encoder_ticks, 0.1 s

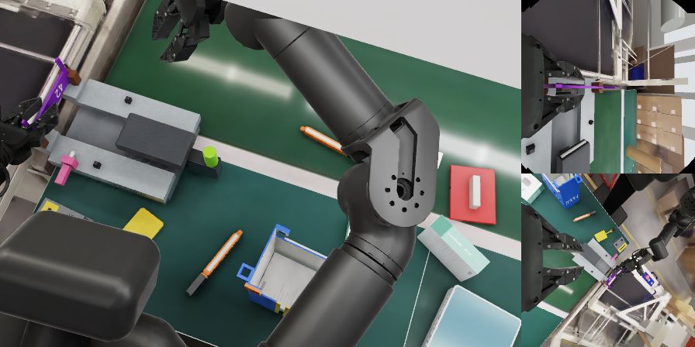R joints -102 -19 73 -78 -26 23 92, 458 85 443, -21 43 -88, 74 65 15, 33. L joints 36 27 24 -136 39 39 5, 401 380 127, 87 1 -49, 1 -100 0, 33. Camera 51 -217 1200, 32 11 -94, 34 -94 0
892,1830,2876,1157,1756,2304,3095,33,2463,2361,2324,501,2491,2495,2109,33

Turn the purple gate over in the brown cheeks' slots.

892,1830,2876,1157,1756,2304,3095,32,2449,2364,2311,516,2483,2489,2109,32
